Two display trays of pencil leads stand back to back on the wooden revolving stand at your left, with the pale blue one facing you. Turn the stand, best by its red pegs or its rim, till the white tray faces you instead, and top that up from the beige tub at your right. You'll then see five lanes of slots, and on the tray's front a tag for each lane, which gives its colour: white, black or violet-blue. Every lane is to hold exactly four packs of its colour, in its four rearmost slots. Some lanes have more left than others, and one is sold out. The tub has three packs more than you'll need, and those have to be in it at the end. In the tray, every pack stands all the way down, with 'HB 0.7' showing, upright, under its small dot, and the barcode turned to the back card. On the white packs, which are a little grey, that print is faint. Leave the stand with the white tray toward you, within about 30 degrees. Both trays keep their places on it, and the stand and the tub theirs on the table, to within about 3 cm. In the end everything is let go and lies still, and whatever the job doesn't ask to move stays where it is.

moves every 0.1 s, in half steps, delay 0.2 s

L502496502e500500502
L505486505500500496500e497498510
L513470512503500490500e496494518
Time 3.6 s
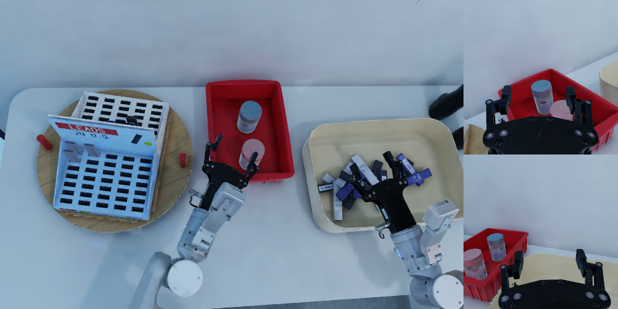C569 R587677318464495593593499536070e633684178 L521678322537496593591522464070e468681187

L518454516504498484500e492490529
L524442519504498482500e489486537
L528436521502500480500e487480545
L529434524501500478500e484476550
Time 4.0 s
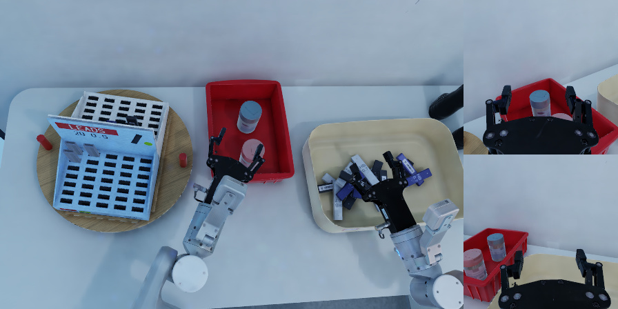C569 R587677318464495593593499536070e633684178 L524669325535490593593510466070e467678193

L529436524499498478500e483470554
L532440522495498477500e483466558
L532450522490496479500e481460560
L528464521486496480500e480454562
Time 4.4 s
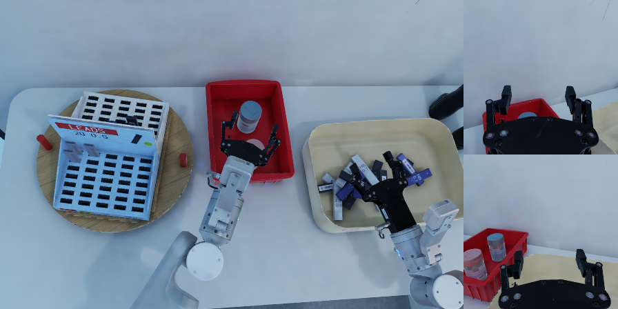C569 R587677318464495593593499536070e633684178 L529660330531489594594494468070e464674201

L524478519482496484500e479448560
L514494516477492489500e479442558
L507508511475490493500e479438554
L497520508470488496500e480436550
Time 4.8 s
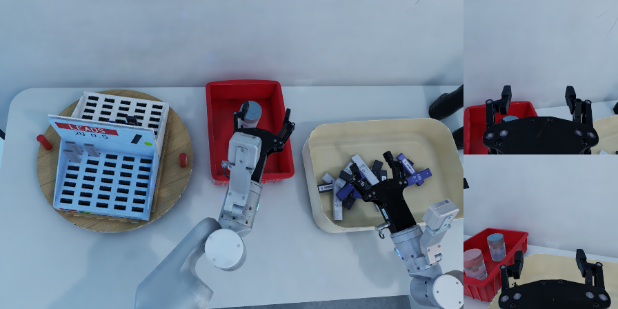C569 R587677318464495593593499536070e633684178 L533659334524502597594475477070e460663214

L484532502468484502500e480432546
L472540497467484506500e481430542
L459548489467482510500e480430534
L442546483466478512500e482430528
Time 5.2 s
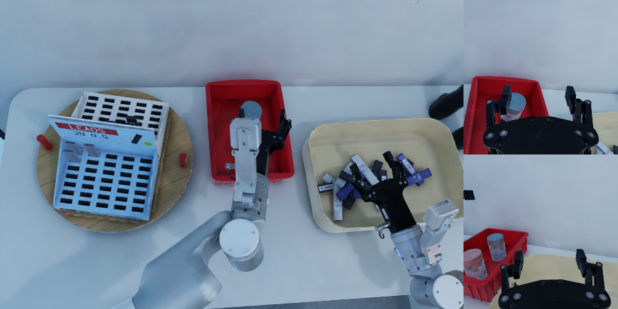C569 R587677318464495593593499536070e633684178 L530667333514525596595471493070e457652221

L434544476468478514500e483432524
L427540471470476515500e484436518
L423536467470476516500e486442514
L426528465472478517500e489446511
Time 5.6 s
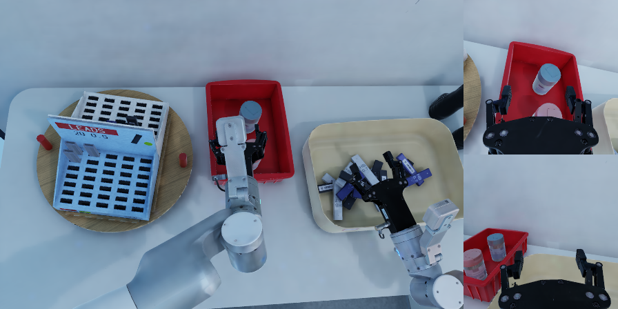C569 R587677318464495593593499536070e633684178 L515681327493552585597482519070e453638227

L430520465476480515500e489452507
L436516466480482514500e490458503
L447510471485486510500e490466501
L460504479489490507500e492476499
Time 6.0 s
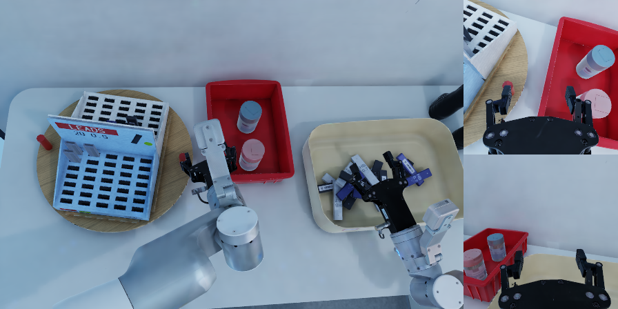C569 R587677318464495593593499536070e633684178 L502686320477564574594495533070e452630228

L475500489495494505500e496486500
L489498495e498494500
hold
hold
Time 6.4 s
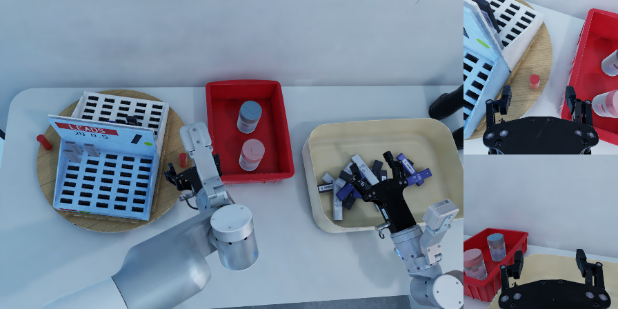C569 R587677318464495593593499536070e633684178 L497687317472566569593500538070e451627228

hold
hold
L493524511500492500466
L490544519500486500465
L494542513498488500476
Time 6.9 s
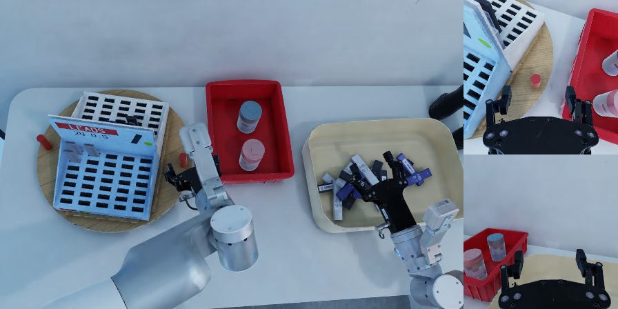C569 R587677318464495593593499536070e633684178 L496689318469566568591500541051e452627229

L497534510498492500494e522494519
L492530513498492500500e522488519
L492524515500494502500
L496518514502494500500
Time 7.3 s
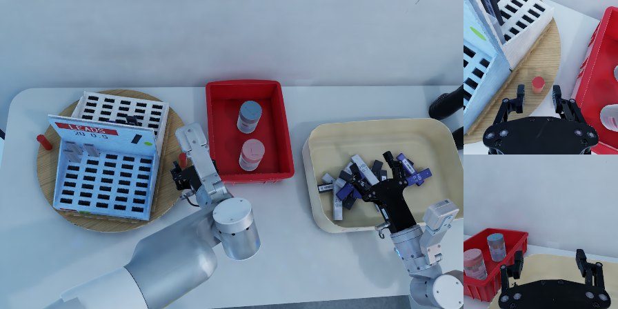C569 R587677318464495593593499536070e633684178 L494696320465567565588500547036e456629232

L499514506
L497512506e509484509
L497512508e509478511
L494506513
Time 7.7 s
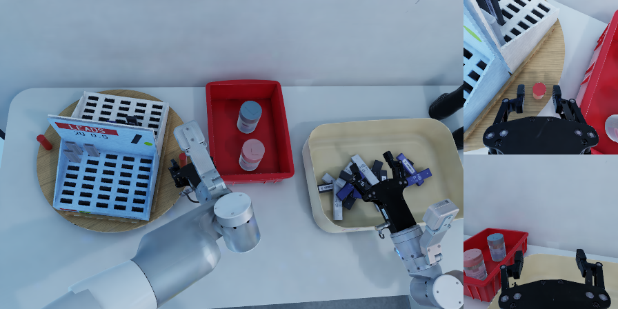C569 R587677318464495593593499536070e633684178 L494699322464567565587500549036e458628234

L497508512
L495512509
L497512506
L500508502e505492505
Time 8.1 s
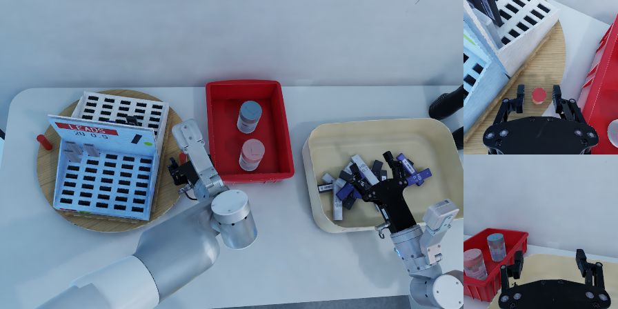C569 R587677318464495593593499536070e633684178 L492700324463566565587500549036e459626235

L502504498e505490505
L502496502500500500479
L502498502500500500479
L502500500500500500486
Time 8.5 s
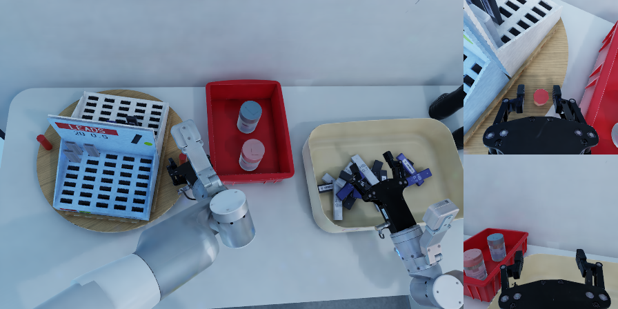C569 R587677318464495593593499536070e633684178 L492701324463567565587500549024e460626235

hold
hold
hold
hold
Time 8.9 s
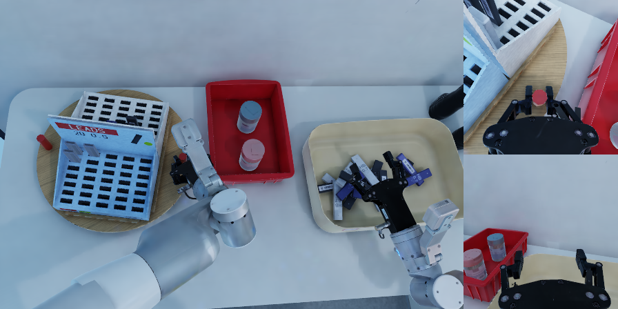C569 R587677318464495593593499536070e633684178 L492701324463567565587500549017e460625235

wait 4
R506500497496500498500 L499500490500502500500
R513500493492498497500 L498500480500504500500
R524496489487496494500 L495500471500506500500
R530496487483496492500 L494500469500508500500
R538492484479496491500 L490498467500508500500
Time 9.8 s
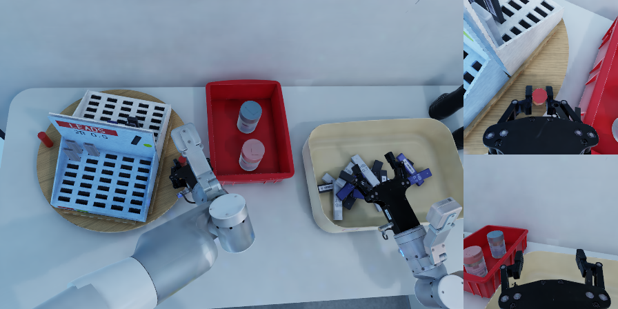C569 R589677317463502593593499537070e636683178 L492701321465567566588500548017e457625234

R541494481477496491500 L488498466500508500500e472476482
R543492477475494487500 L482498466500510500500e470472480
R543496477471492486500 L478496465502510502500
R541498477472494484475 L474496465502510502500
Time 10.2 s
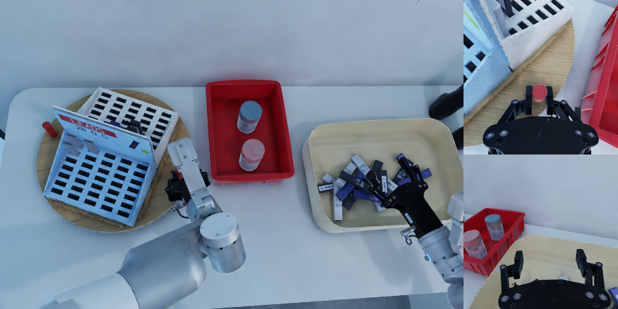C569 R596677313460521589591500541070e643679178 L491702314470567567591500541016e452622230

R539498479472494484475 L470496462500510500500
R529502475472492484483 L464496461500508500500
R527504477474492483500 L460496463502508500500
R521508476474494483500 L456496464502510500500e459478453
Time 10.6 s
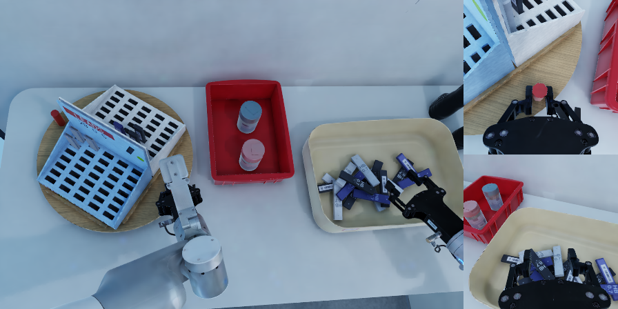C569 R604680307459545580589501545046e652674181 L487702306475567570594500534017e444619223

R517510478474494483500 L452496464500510502500e460478447
R511508479476492485500 L446496467500510502500
R514508482477494487500e540456535 L443496469502508500500
R514510486479496487500e539454531 L439496472502508502500
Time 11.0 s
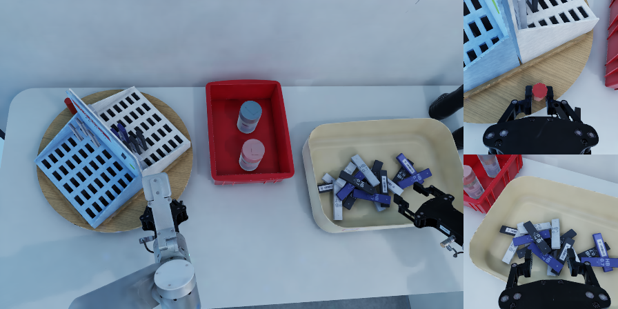C569 R607683301462564567587500550046e658668188 L481702299482567572597500524017e437616213

R518510488482496486500 L437496474500508502500
R511506491487496490500 L434496480500508500500
R515504494491498491500 L432496482502510500500
R508502497495498495500 L429494487502510502500
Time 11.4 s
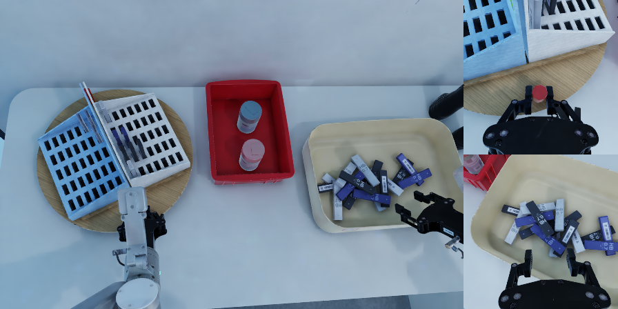C569 R609686298465575556585501552046e666659193 L470702293490567573599499514017e429615197

R506498501 L427496491502508502500
Re518474502 L428494497502508500500e488512432
Re520468500 L428496499502510500500e491512439
R506500503 L427496505502510502500
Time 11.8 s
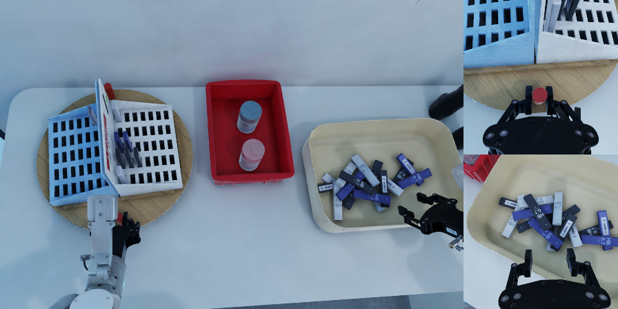C569 R609686297465577554585501553046e669654195 L459701291497567574600499504016e426615185

R504500502 L427500507500510502500
Re516470500 L430498514500510502500
Re522460501 L432496516502508502500
R508500501 L435496522502510502500
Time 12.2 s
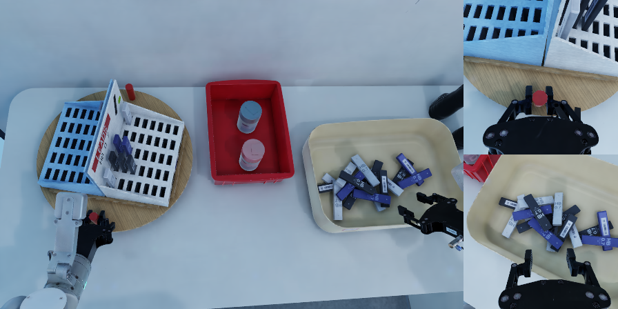C569 R609686298465577554585501553046e671650195 L447702293504567574600499495017e425616179

L436496527500510502500
L440496531500510502500
Re520458500 L448496534502510502500
Re520454502 L451496536502510502500
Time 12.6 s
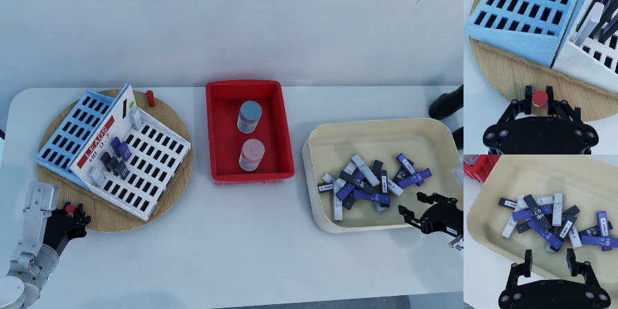C569 R610686298466577554585500553046e673647195 L438702297510567573599499487018e426616181

R508500501 L455498539502512502500
L459498539502512502500
L463500540500510502500
Re512468501 L469500541500510502500
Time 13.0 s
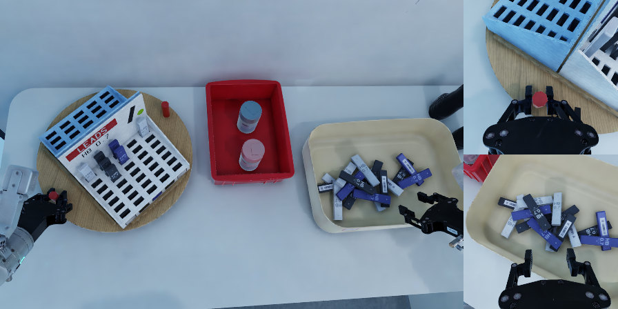C569 R610686298466577554585500553046e675642195 L430701304516566573598499479017e427616189

Re514464502 L471500541500510502500
R506498501 L475502539500510502500
L479502540500510504500
L483502538500508502500
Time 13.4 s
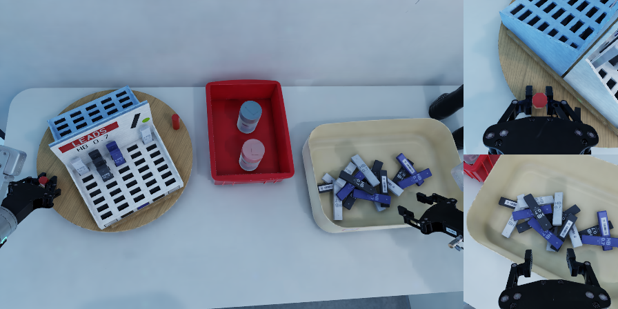C569 R610686298466577554585500553046e676639196 L424701312522566571596499472016e430617199

L486502535500508502500
Re508476501 L491502521
Re508476501 L494502519500504502500
R504498502 L494502517
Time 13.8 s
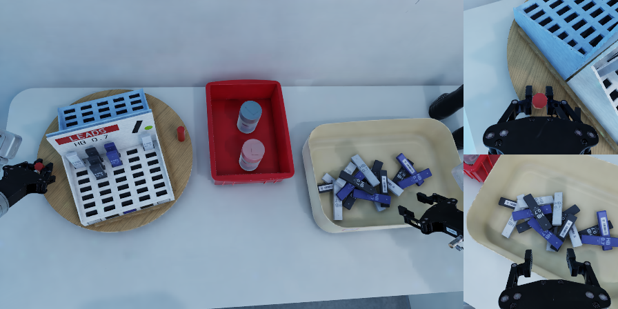C569 R609686297465577554585501553046e676638196 L422701318525567570594500466017e434619208

L494502517502504500500
L497502512
L497502512500502502500
L496502514498504502500
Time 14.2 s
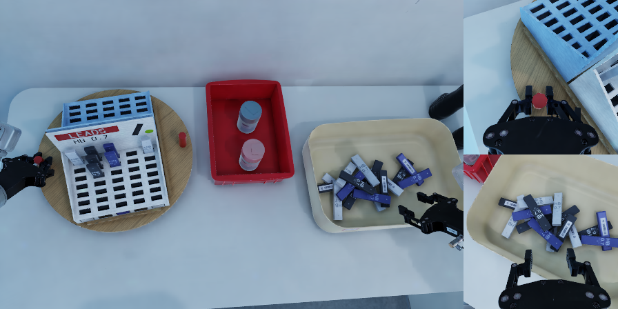C569 R610686298466577554585500553046e677636196 L421701321527566570593500464017e437621213

Re506482501 L496502514
Re506482501 L497502512
R504498500 L497502506
hold
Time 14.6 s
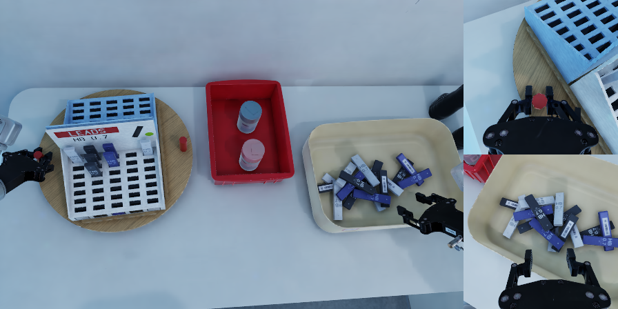C569 R610686298466577554585501553046e677635196 L421701324528567569593500462017e439623216

R500504498
hold
hold
hold
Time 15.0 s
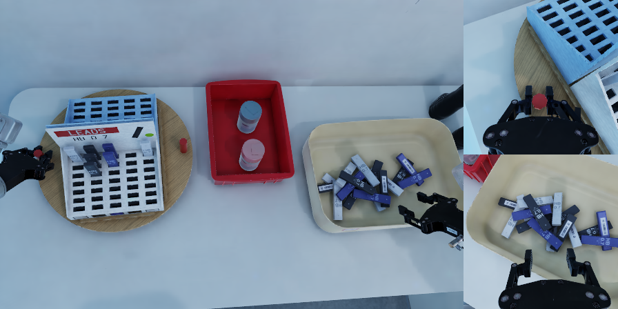C569 R610686298466577554585500553046e677634196 L421701324528567569593500462017e440624217

hold
hold
hold
L498500498500502500515
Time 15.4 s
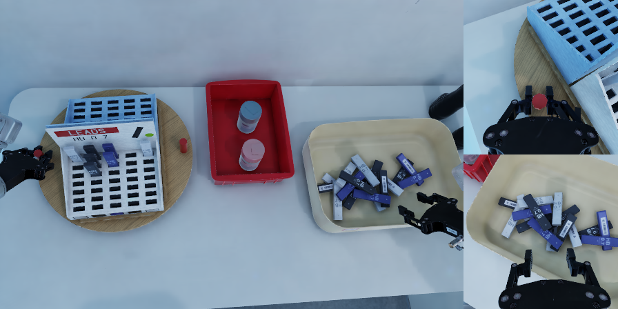C569 R610686298466577554585501553046e677634196 L421701324528567569593500462017e440624217

L498500498500502500515
L500498502502500500510
L504498502
hold
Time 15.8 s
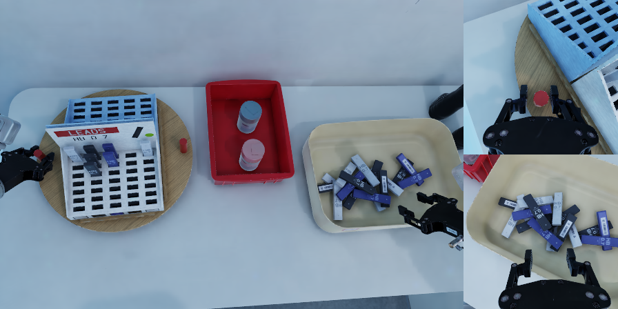C569 R610686298466577554585501553046e677634196 L421702324528567569593500462031e440624217

L500496502
hold
R495502505496496498484 L493472487
R491504509493492495484 L489446473
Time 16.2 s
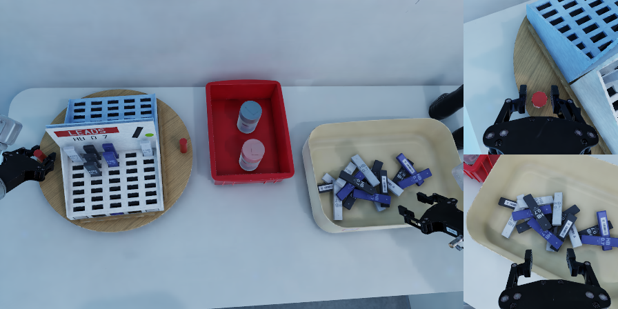C569 R610686298466577553585501553043e677634198 L421701323528567569592500462031e438622214

R489500511494492497489 L485450478
R486500514493490495500 L493454471502496498505
R486504516489486491500 L503454456502494500505
R484500518493488495500e487488545 L501456458502494498500
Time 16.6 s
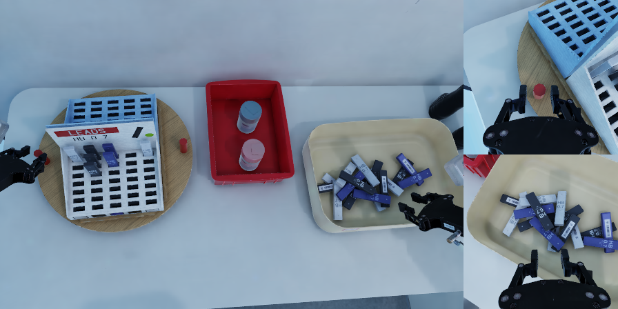C569 R609687299466581547582501558030e675635202 L420693319528567569593501462032e434617207

R484498518493490495500e489478545 L513464455504490497500
R488502519489486491500 L525474445506486499500
R485500522489484491500 L532474433508484497500
R488496517493490495500 L524480455506490497500
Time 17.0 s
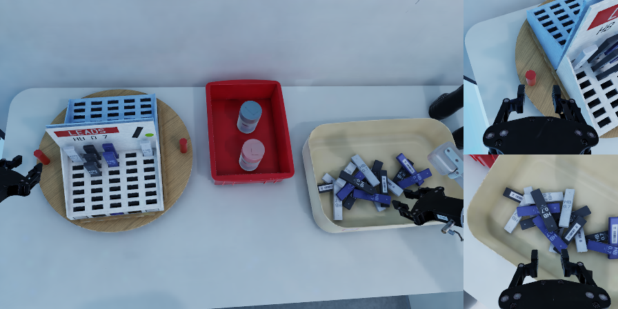C569 R606689301466586537576502565030e672634210 L422687309522565573595502469036e428613192

R488498519493490493500 L525480457504490497500
R486506518489486491500e476462551 L529478447506484499500
R479506522487484490500e469452559 L536476436508482497500
R489496521493490493500 L526484455506490497500
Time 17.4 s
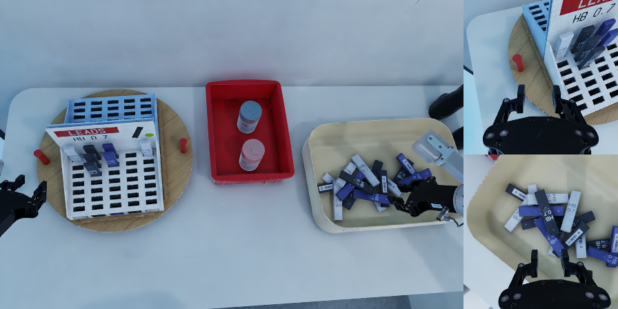C569 R603691304467591527570504572030e668631219 L426683299515562577598502479036e426615175

R489496523493490491500 L535488462504490498500
R485506520489486491500 L545490459506484501500
R477508523487482490500 L562488451508482497500
R486502518493488493500 L543494465504488497500
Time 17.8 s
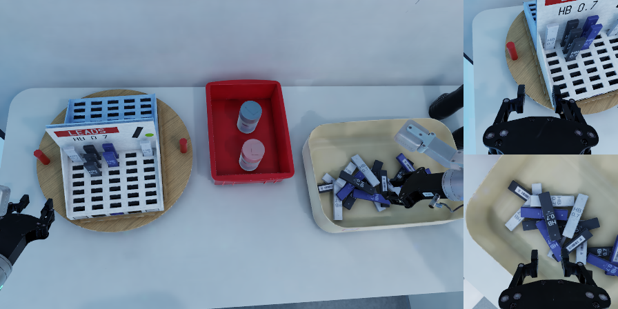C569 R601692308471594515562507578030e661623229 L434680289506558581600502491036e427620161

R487502521495490491500e461464536 L549500478504490497500e504496482
R487508521491488491500e449460542 L561506481504486498500e500492496
R483508522487486488500 L582514476502488498500
R490504519493490493500 L558510483502494498500
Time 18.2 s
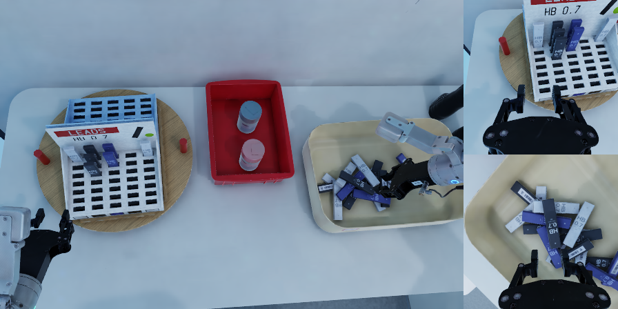C569 R598693311475597506555510583030e652618237 L444679285497554584600501502036e428621156

R488504515495492493500 L552508490502494498500
R493506511495492493500 L545508493502490500500
R489504511495492495500 L555512493500496500500
R493504509497494496500 L545510493500496498500
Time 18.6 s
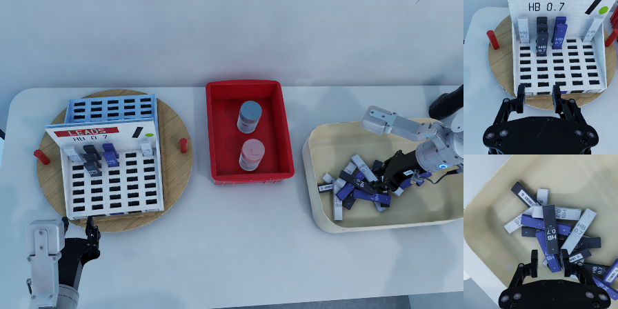C569 R596694313478598500551512585030e644614243 L453680283492552585600501509036e427620159

R495504509497496496500 L535508494
R493504505496496498500e470482513 L531508496500498500500
R495502505e474480511 L523506495
R501500506500496496500 L523508495500498500500
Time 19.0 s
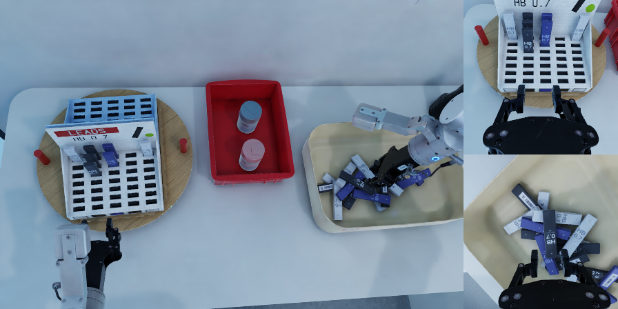C569 R595695314479598496548514586030e638613246 L459680283489551585599500512036e426618163

R495502507497494496500 L513506495
R491506509493492495500 L508506497
R489508511495492493500 L502504496
R493510507497496496500 L502502498
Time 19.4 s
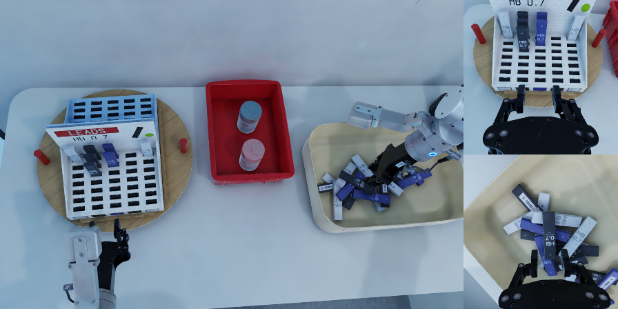C569 R594695316482598493545515588030e633611248 L461681283489551586599500513036e426618166

R496506502 L502502498
R500506498e490496503 L502502498
R498504496
hold
